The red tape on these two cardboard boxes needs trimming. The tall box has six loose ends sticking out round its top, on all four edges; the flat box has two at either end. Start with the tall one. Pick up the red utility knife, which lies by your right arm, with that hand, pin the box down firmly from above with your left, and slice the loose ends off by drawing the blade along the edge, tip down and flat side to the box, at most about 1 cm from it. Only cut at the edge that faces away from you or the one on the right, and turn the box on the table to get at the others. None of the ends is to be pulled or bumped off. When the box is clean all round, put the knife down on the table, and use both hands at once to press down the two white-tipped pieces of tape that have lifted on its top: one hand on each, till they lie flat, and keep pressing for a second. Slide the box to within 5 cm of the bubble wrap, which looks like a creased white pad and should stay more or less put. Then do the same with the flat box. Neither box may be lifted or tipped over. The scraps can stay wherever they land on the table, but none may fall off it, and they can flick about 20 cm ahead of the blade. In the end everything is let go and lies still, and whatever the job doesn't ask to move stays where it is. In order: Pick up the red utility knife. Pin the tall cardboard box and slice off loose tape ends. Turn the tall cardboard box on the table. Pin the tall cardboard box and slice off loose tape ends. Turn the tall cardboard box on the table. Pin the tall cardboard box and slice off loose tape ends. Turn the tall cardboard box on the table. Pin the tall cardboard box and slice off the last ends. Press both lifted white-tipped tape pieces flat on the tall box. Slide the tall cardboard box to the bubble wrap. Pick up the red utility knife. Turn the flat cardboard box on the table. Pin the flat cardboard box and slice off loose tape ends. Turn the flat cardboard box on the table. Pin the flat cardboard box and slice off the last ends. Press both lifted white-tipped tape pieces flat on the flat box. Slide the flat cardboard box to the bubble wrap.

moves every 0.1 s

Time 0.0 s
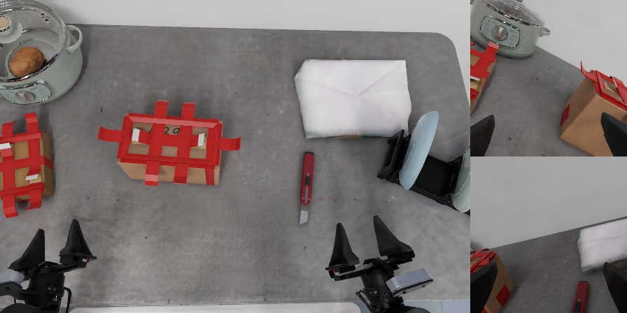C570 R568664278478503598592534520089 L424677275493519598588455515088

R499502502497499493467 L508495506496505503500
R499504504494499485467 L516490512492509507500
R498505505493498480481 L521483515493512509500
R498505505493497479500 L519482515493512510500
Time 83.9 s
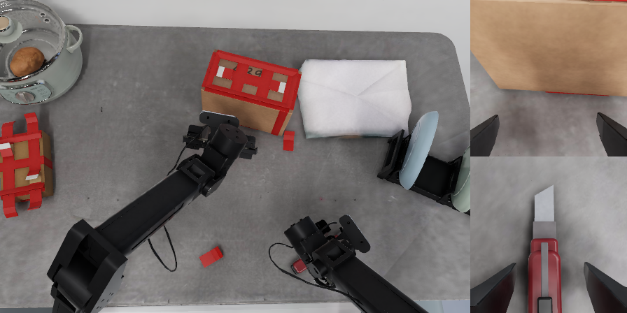C570 R572716268544587523552496415056 L503701337511567573599500485081

R499507503 L475485488495491493500
R499503503 L473488488494490493500
R499501502 L476490488494491493500
R499501501501500500460 L475489488494490493500
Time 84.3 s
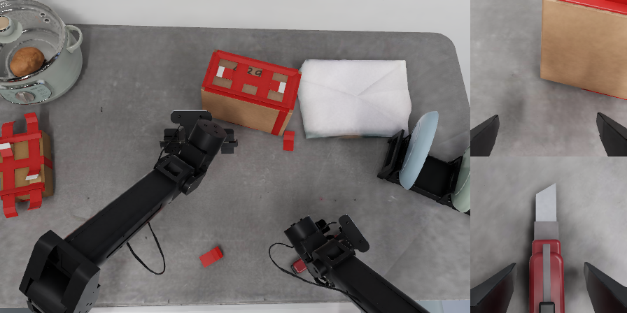C570 R572717269544587524552497415049 L490697335504571571600493502081

R499500501501500500460 L473490488493489492500
R499500501501500500460 L476490488494491492500
R499501500500500501473 L476491488494491492500
R499500500500500501473 L475491488493490492500
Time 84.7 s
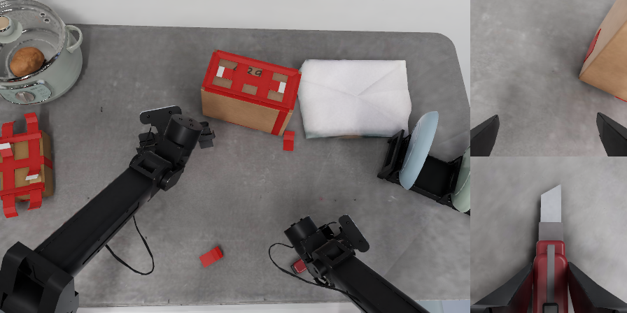C570 R572717269544587524552498415028 L476694334497574567597487520081

R499500500500500501473 L478492488493491492500
L477493488493491492500
L475493488493490492500
L478493488494491492500
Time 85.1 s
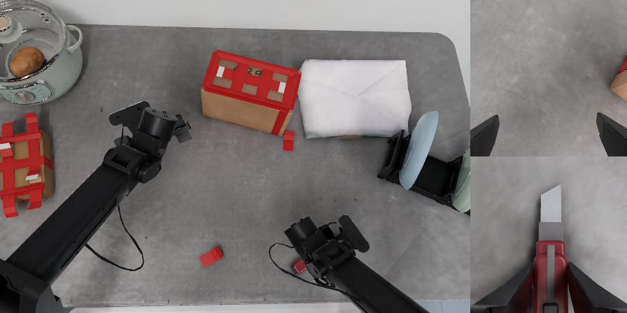C570 R572717269543587524552498415028 L463692332491579561591482537081

L477494488494491492500
L475494488493490491500
L478494488494491492500
L478494489494490492500
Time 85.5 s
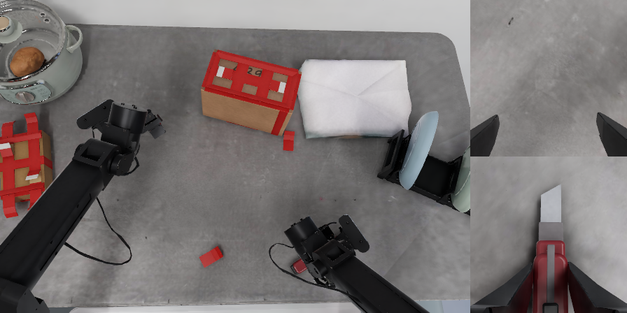C570 R572717269543587524552498415028 L450691329487584553582479553081

L477493490494490491500
L479493491495491492500
R499491500 L478493491495491492500
R499482500 L477494490495490491500
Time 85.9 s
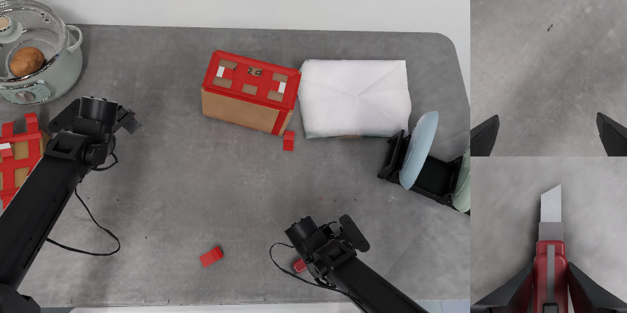C570 R571715269542587525552499415028 L437690327484588546571478567081

R501479500 L479494491495490492500
R503479498 L479495491495490492500
R503477498 L478496491495490491500
R502479498 L479499491495491491500
